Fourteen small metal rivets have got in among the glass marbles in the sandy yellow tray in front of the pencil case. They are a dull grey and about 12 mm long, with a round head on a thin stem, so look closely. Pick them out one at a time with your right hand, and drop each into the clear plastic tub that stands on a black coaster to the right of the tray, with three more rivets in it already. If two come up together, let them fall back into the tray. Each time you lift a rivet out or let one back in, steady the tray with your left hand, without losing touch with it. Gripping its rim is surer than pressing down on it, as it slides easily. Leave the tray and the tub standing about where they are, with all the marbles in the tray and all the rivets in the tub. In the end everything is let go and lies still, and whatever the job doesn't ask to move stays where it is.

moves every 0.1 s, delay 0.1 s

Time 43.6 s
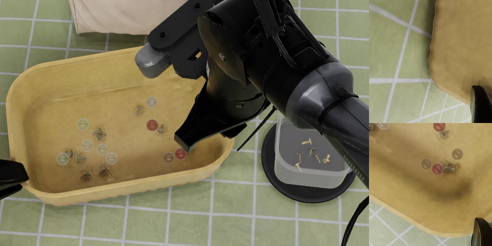C566 R512694330495600508570498571011 L455701318572558538551418527013

R533500502503485498500
R534502502502484498500
R536503502502484498500
R533503502502485498500
R528514503503484498500
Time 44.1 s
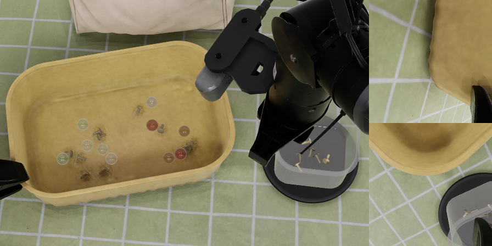C566 R528694328497600507553496585011 L455701318572558538551418527013

R522524503503483498500
R513529504503488499500
R505527505502493500500
R499519506502498500514
R498514505
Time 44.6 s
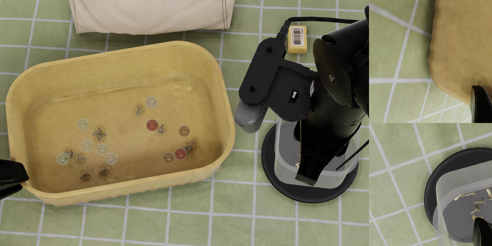C566 R536702328498600507539494592013 L455701318572558538551418527013

R498506504
R499500503501500500495
R489484501501498501495
R480468500500496501500
R467470498500490503500
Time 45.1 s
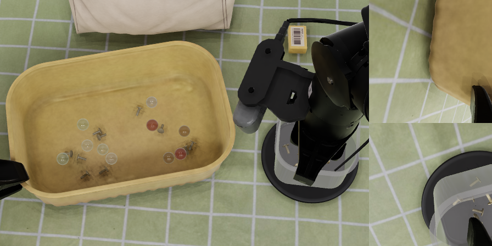C566 R535702328497600508538494592019 L455701318572558538551418527013

R457480495500486505500
R456492494500484505500
R455497495499484505500
R454500495499483505500
R456501495499484505500
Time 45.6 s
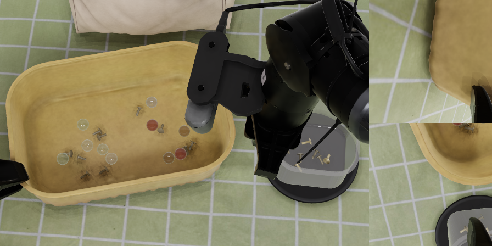C566 R519694327490599507521495598019 L455701318572558538551418527013

R455501495499484505500
R454501495499483505500
R456501495499484504500
R455501494499484505500
R454501493499483505500
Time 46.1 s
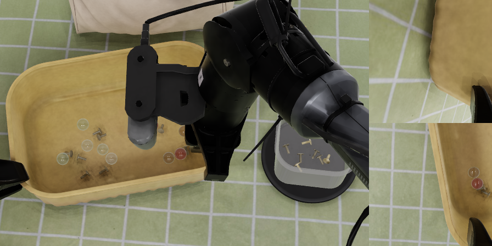C566 R502694326482598503499497600019 L455701318572558538551418527013

R455501493499484506500
R455504493500485506500
R455506493501486506500
R458507493501487506500
R470506495501491504500
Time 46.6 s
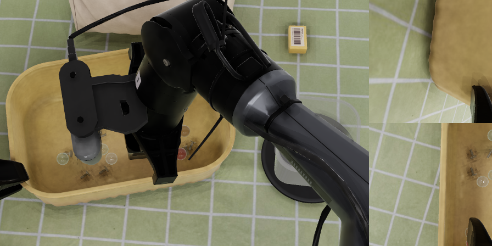C566 R485695324474597498478496598019 L455701318572558538551418527013

R479511496500495502500
R485515498499498500500
R487518499
R488517499
R489514499499500499500
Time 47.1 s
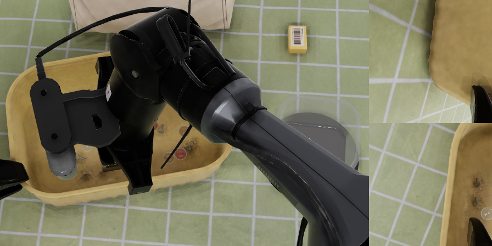C566 R479701323474596495472497596019 L455701318572558538551418527013

R489510501
R490509501
R491509500
R491510500
R491509500500501500500
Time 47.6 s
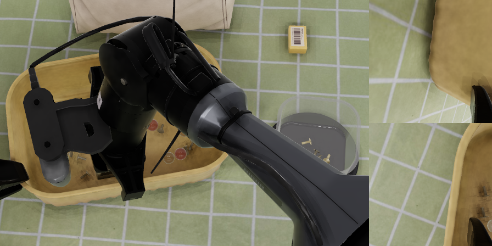C566 R477705322475597494471499596019 L455701318572558538551418527013

R492506501
R493502502
R494501502
R494501502
R495502501
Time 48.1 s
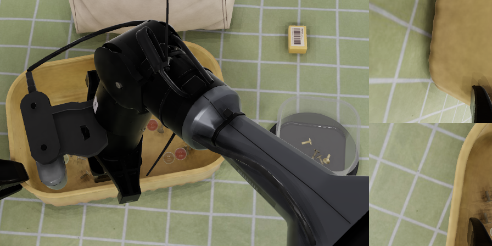C566 R476706322475597493471499596019 L455701318572558538551418527013

R496502501
R497501501
R498500502
R499499502
hold
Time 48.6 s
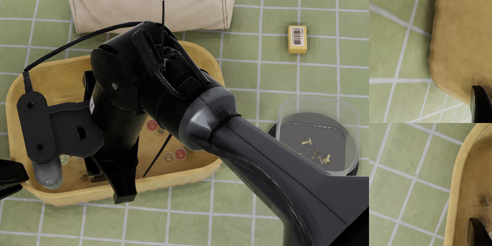C566 R475706322475597494472499596019 L455701318572558538551418527013

hold
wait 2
R495506501500503500500
R490511502499507499500
R492517501499507499500
R495520499499504499500
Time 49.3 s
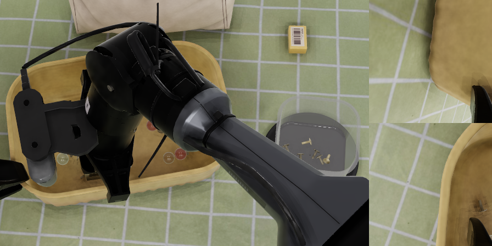C566 R474708323475597495476499597019 L455701318572558538551418527013

R498520499
R501521499
R503516499499500499495
R503510498499500499495
R502505498499499499492
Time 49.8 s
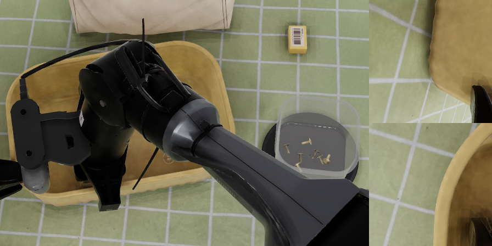C566 R472714323475597496479498598016 L455701318572558538551418527013

R502504498499499500493
R502503498499499500495
R502503498499499499495
R503503497499500499495
R502503498499500499495
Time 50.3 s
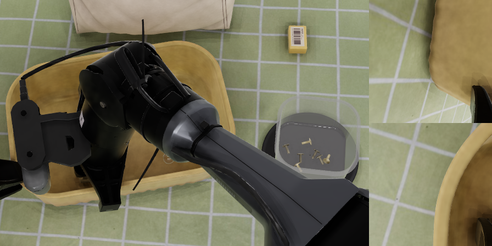C566 R472715323475597496479498598007 L455701318572558538551418527013

R502503498499500499495
R502502498499500499506
R502497498
R502491498
R504470498500500501500
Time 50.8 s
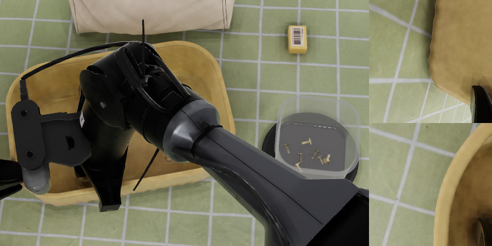C566 R472715323475597496479498598007 L455701318572558538551418527013

R505449499502500503500
R518436503504500504500
R530432506505501505500
R526454506503501503500
R515475504
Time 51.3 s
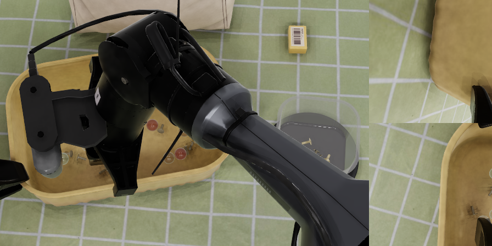C566 R478697323472596499479495598007 L455701318572558538551418527013

R504490501
R500495499
R500494499
R499494500
R499495500
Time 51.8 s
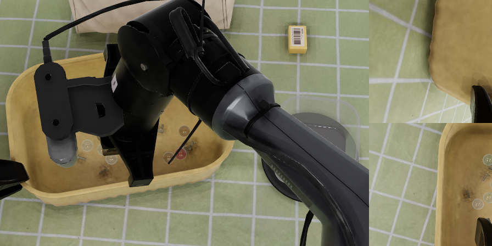C566 R480694324472596499479495598007 L455701318572558538551418527013

R499496501
R499496501
R499497501
R499498501
R499498501
hold
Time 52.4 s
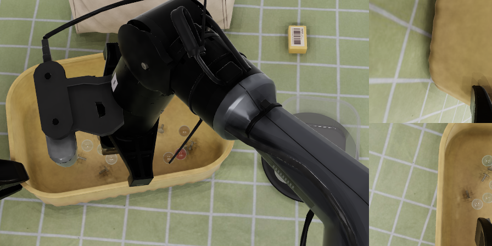C566 R480693324471596499479495598007 L455701318572558538551418527013

hold
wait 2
R515501502500503498500
R530502504501505497500
R535503505501506496500
R539505508502507495500
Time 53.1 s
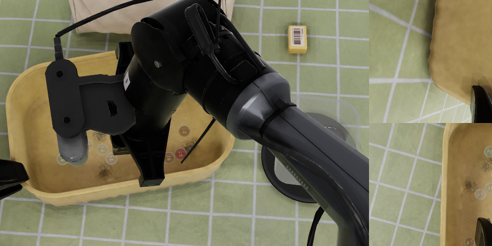C566 R485692323472596499481496598007 L455701318572558538551418527013

R542506509502508494500
R543506509502508493500
R545506509502508493500
R546506509502509493500
R545506509502509494500
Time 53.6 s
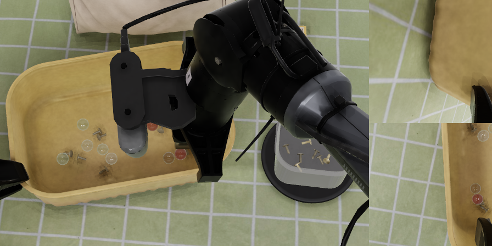C566 R501692325480598502490496599007 L455701318572558538551418527013

R546506509502509493500
R546506508502509493500
R545506508502508493500
R546507508502508493500
R546509508502509493500
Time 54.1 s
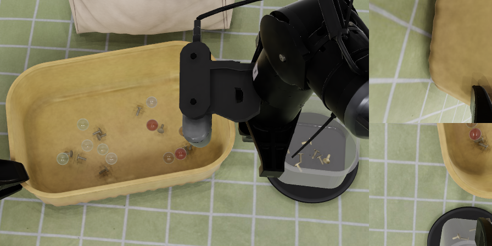C566 R519693327488599505501495600007 L455701318572558538551418527013

R544510507502508493500
R535520506502507494500
R527529505502506495500
R516532503501504497500
R509531503501502498500
